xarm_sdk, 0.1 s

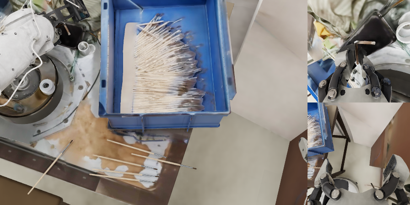R 455 -249 290, 79 11 -60, 14 -99 1, 120. L 625 474 57, 54 19 -82, -55 -67 -51, 5. Camera 179 22 1008, 32 11 -94, 33 -95 0
right.set_servo_cartesian([455.5, -248.8, 290.4, 179.1, -53.1, 8.9])
right.set_gripper_position(850)
left.set_servo_cartesian([625.5, 473.7, 56.9, -148.2, -14.7, -48.3])
left.set_gripper_position(36)

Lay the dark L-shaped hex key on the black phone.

left.set_servo_cartesian([625.3, 476.0, 47.5, -148.3, -14.4, -48.2])
left.set_gripper_position(0)
